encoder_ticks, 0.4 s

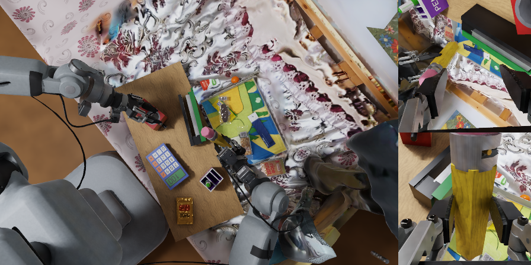R joints -10 43 -28 86 22 -8 -65, 498 -56 244, 4 73 -68, 97 12 20, 37. L joints 141 2 -86 -127 55 -25 6, 385 137 297, 42 -67 -61, 21 72 -66, 56. Camera 438 -45 1390, 2 5 -100, 78 -63 -1
1936,2535,1730,3022,2294,1957,1304,37,3650,2076,1068,605,2676,1764,2115,56

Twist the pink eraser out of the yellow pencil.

1933,2572,1695,3039,2215,1882,1388,0,3632,2154,1050,636,2710,1742,2123,56
